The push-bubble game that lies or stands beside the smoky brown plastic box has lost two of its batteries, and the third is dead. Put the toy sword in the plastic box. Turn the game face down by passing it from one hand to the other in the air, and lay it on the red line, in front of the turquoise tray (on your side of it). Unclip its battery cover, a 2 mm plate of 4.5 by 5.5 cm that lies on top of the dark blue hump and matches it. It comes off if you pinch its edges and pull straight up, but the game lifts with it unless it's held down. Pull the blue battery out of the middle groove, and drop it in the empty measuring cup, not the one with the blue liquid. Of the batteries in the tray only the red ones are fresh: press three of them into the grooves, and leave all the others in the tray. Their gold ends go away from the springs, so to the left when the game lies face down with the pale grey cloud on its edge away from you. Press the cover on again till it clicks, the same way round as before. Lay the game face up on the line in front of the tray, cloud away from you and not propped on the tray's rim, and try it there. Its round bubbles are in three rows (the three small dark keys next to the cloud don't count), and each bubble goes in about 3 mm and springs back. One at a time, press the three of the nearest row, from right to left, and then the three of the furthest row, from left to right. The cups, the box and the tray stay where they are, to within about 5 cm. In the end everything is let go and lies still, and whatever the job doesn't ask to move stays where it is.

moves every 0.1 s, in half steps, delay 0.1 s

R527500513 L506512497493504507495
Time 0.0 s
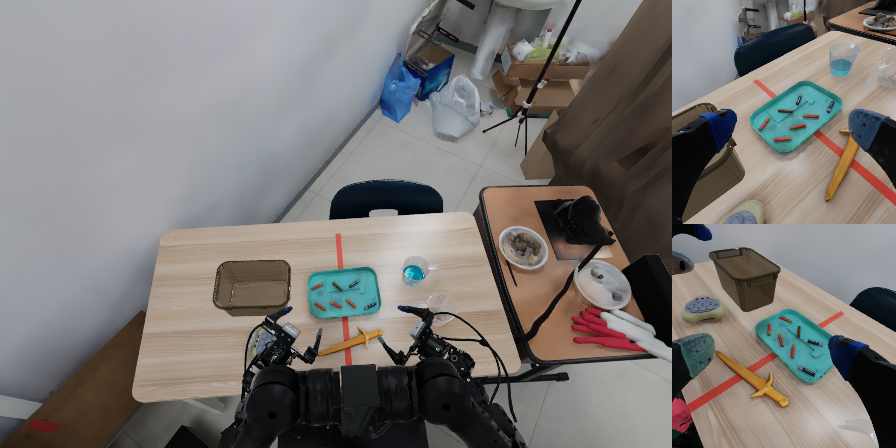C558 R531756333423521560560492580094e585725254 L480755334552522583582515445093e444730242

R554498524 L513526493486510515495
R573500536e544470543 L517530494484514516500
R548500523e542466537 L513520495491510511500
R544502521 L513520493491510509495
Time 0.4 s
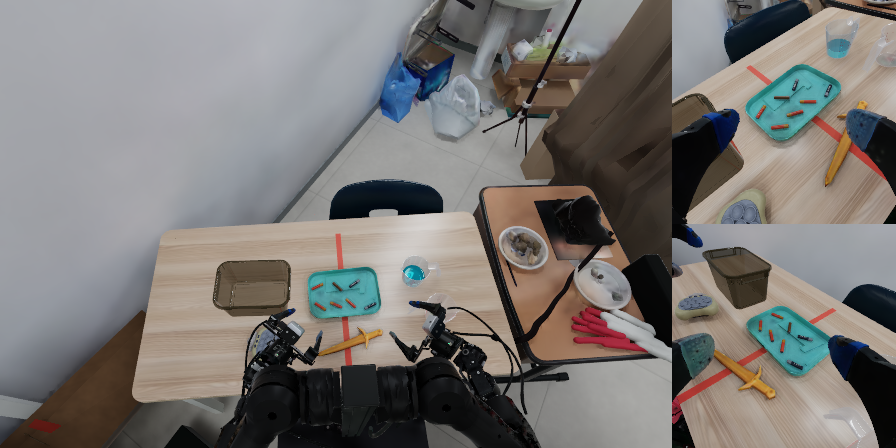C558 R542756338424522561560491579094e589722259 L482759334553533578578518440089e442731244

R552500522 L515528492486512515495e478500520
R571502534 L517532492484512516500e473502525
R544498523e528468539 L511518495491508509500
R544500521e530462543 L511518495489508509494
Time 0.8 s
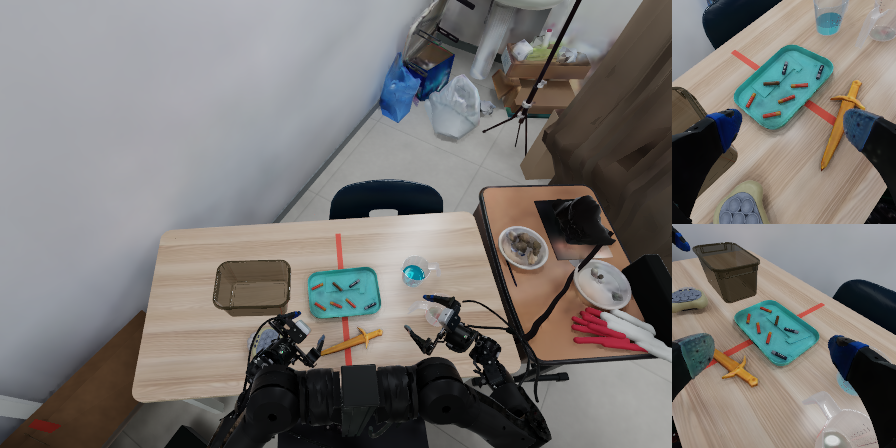C558 R553756343424521561561491579094e594719265 L484764332554544571572519433084e439732248

R552506518 L513528493484510514494
R569510529 L517530492484512514500
R542502520 L519538490480516518494
R515500508e513474526 L517548488475518524495e485518547
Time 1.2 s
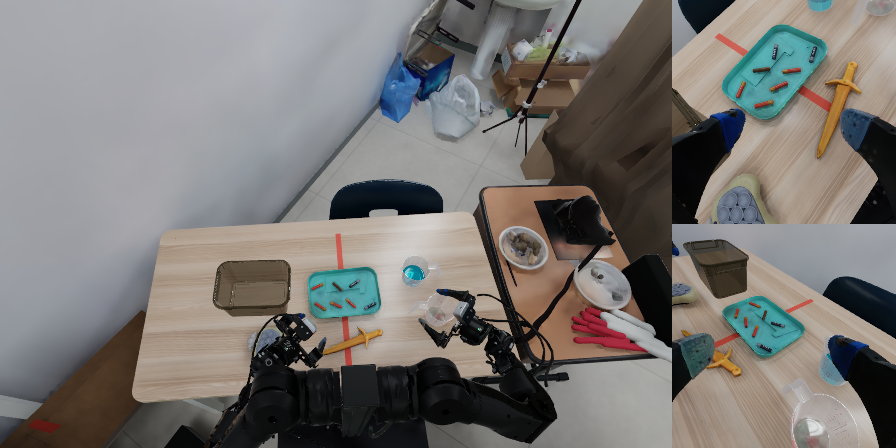C558 R563758347424521561561491579094e597716272 L486770331553558562565518427077e438734253

R498496498e516466524 L519550488475518524492e488520553
R498498498 L521550488475518524494
R496496500 L521550488475516524492
R496496500 L523548488475516524494
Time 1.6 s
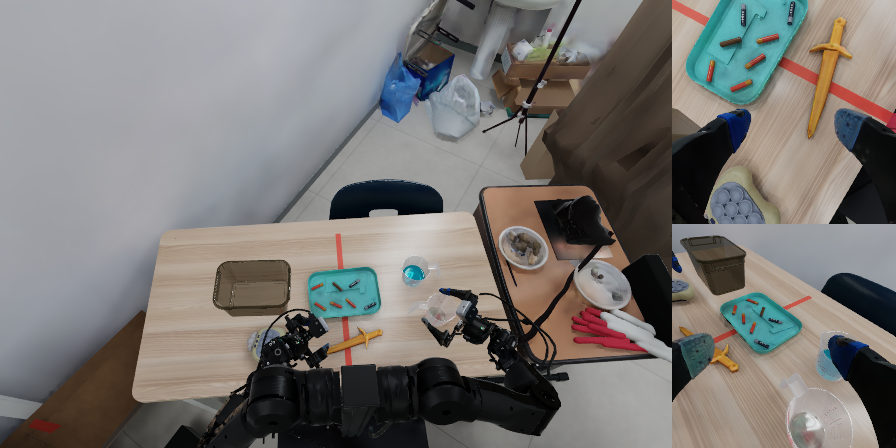C558 R562758346423522560560492580094e599712275 L490780329547576544554515417068e437739263

Re508476519 L523548488473518523492e511526564
Re510474523 L521548490475520524494e511522568
L517550490477518526492
L517546488478516522494
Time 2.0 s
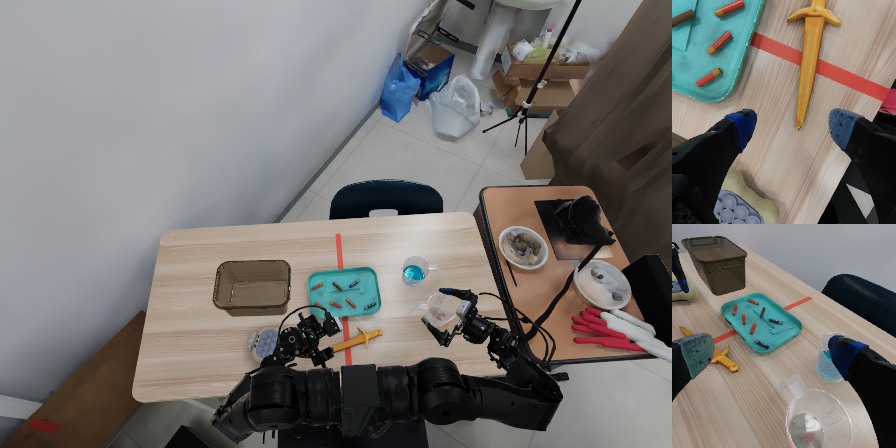C558 R562758346423522559559492580094e599710276 L493789327536590525542508410058e440743273

L515532492485512512500
L506528497491506507500e499498530
Re504482517 L502528496493504505500e491494525
Re506482517 L498528498495504506500
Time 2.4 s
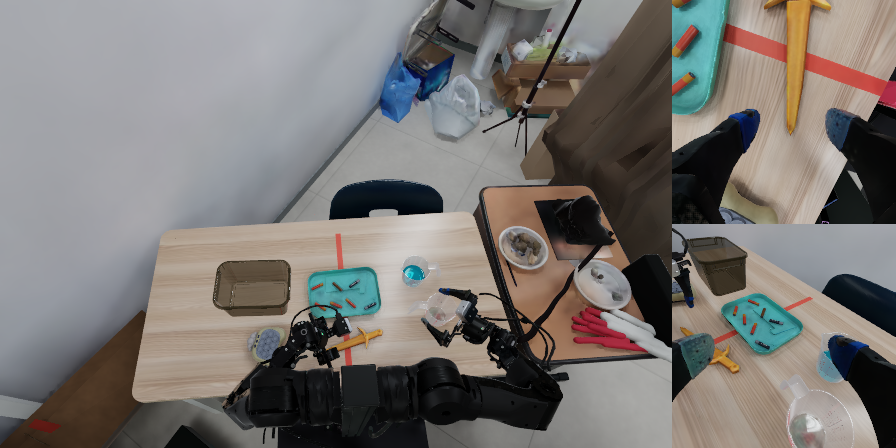C558 R562758346423521560560492580094e600710277 L496794326533593516536503407055e444746279

L498524498
L498520498498502504500
L502518496
L502518498498502504500e496496516
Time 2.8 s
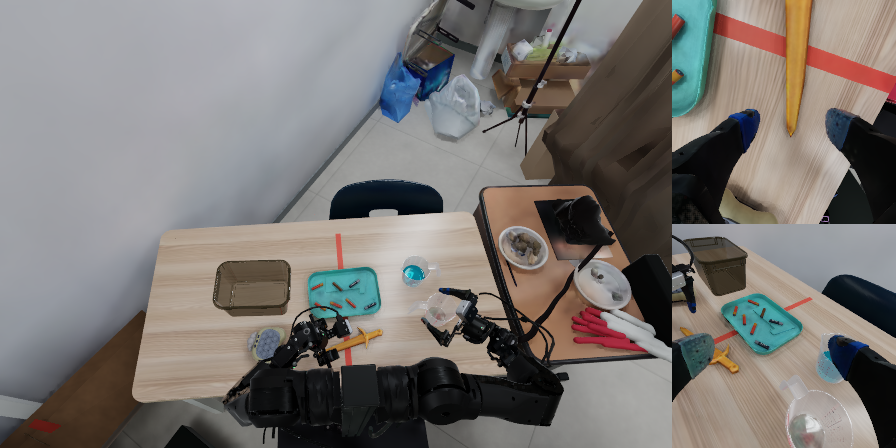C558 R562758346423522559559492580094e600708278 L496798326531594514536503407055e443745281

L500518498e494496519
L498512498
Re503490510 L494508495
Re503492510 L498504498
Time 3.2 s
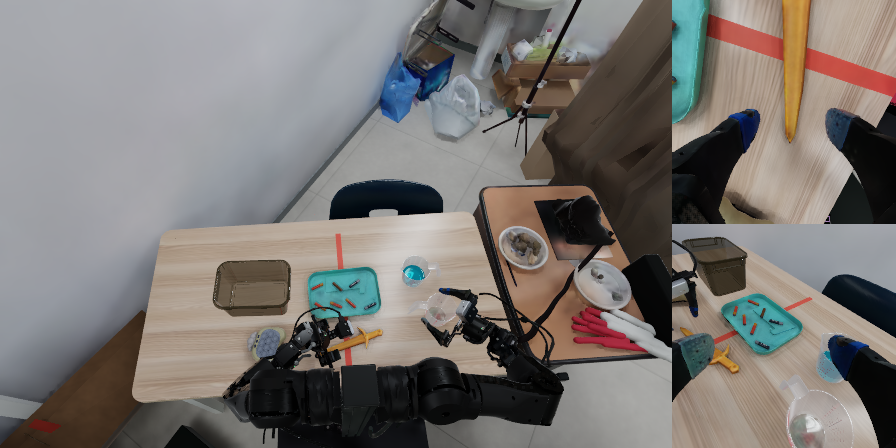C558 R562758346423521560560492580094e600708279 L497800326531594513535502406055e443745283

L498504498
L498504498
L498504498
hold
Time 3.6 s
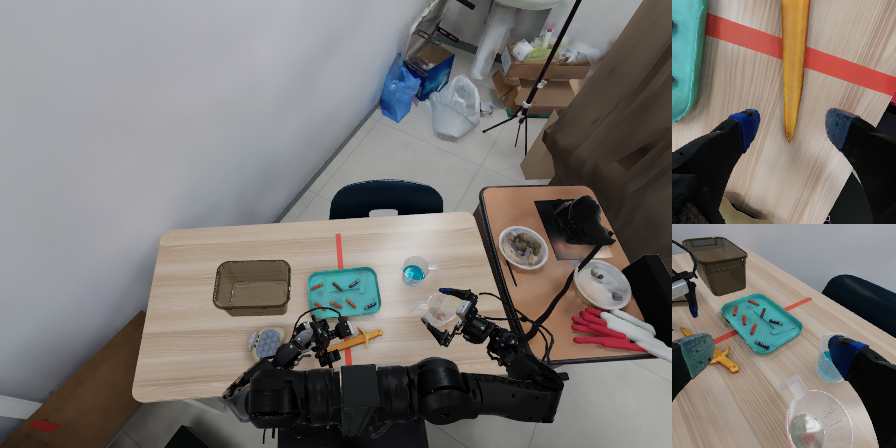C558 R562758346423522559559492580094e600707280 L497800326530594513534502406055e443745283

hold
hold
hold
L500514498500502502500
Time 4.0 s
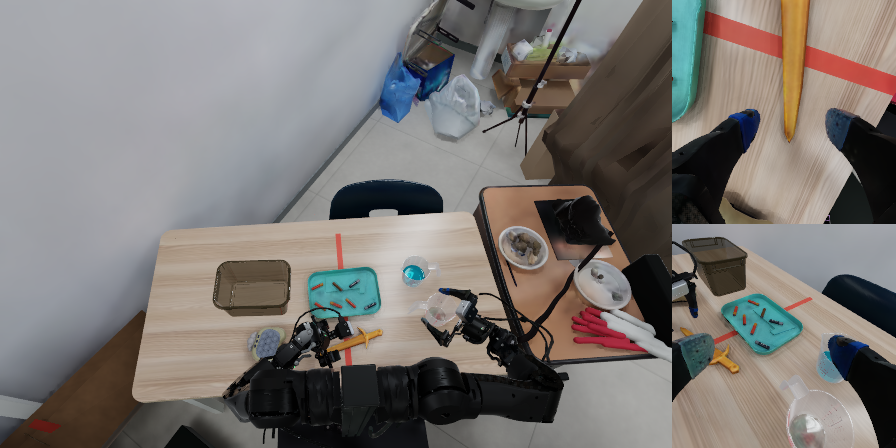C558 R562758346423522560559492580094e600707280 L496800326530594513534502406055e443745283

L500526496
L501530494498502500500
L503524492
L501514494
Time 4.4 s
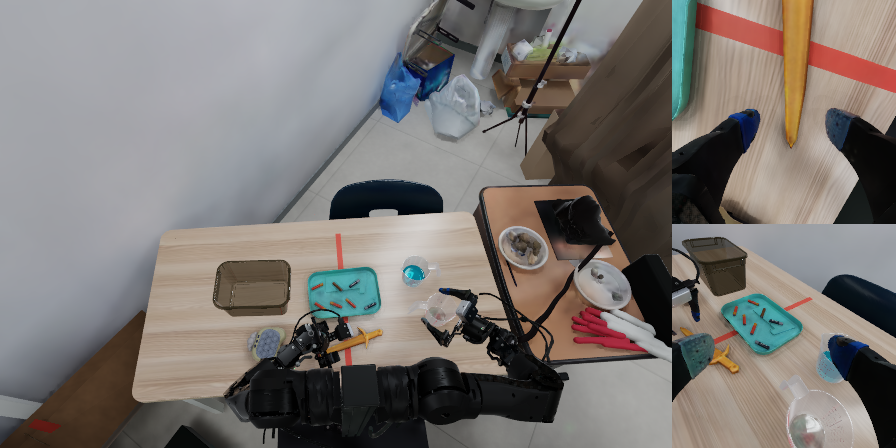C558 R562758346423522560559492580094e600707280 L496805326529595513534503406055e444745284

L502510496e497496512
L502512498e497496514
L500516498
L496518500
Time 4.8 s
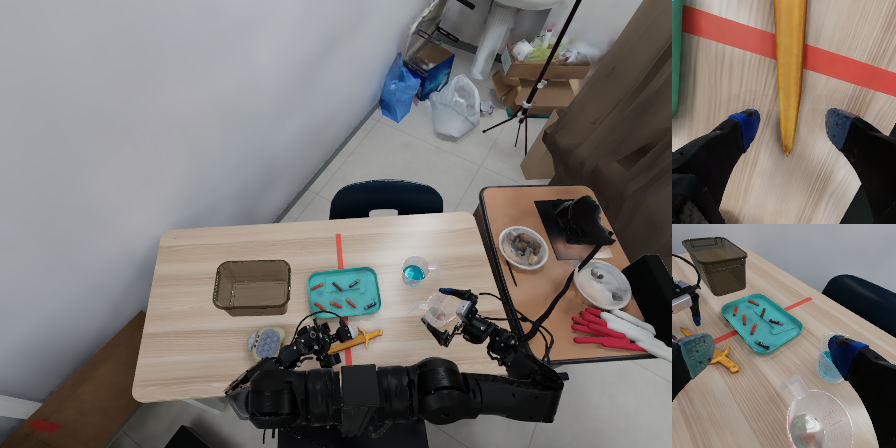C558 R562758346423522560559492580094e600707280 L497807325530594512533502406055e444745284

L498516498
L498510500
L502502500498500500460
L502500500500500500460
